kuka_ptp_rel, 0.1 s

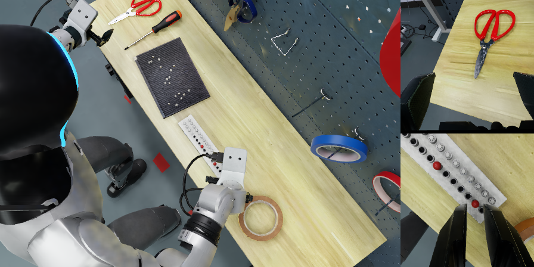R joints -35 -30 31 9 4 57 35, 264 -128 42, 23 25 -94, 75 -66 1, 15. L joints 4 25 28 12 -9 10 -6, 201 406 78, 72 46 -52, 35 -89 -31, 82. Camera 144 -193 873, 15 23 -96, 85 -53 0

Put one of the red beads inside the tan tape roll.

R: PTP_REL {A1 -0.10, A2 0.41, A3 0.12, A4 1.63, A5 -0.16, A6 -1.37, A7 -0.13}
R: GRIP(14.6)
